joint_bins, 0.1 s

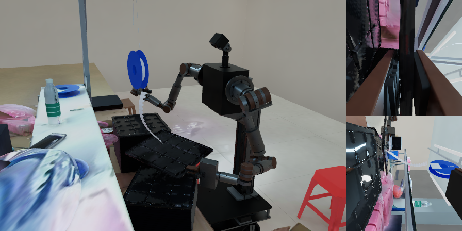R joints -81 69 140 -97 118 120 -147, 384 -373 1148, 2 100 0, -2 0 100, 71. L joints -70 -85 43 -112 -107 72 -17, 400 477 984, 72 -69 2, 5 8 100, 10. Camera 950 1734 1774, -32 -88 -34, -94 35 0

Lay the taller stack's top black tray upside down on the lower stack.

128 128 128 128 128 128 128 255 120 121 110 135 136 133 136 0
